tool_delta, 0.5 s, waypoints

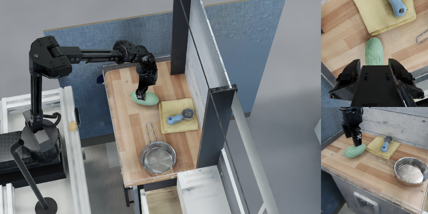R -43 1123 764, -1 100 0, -27 0 -96, 50. Camera 1198, 0 85 53, 100 0 0

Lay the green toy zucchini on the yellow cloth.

R498498548501501500501
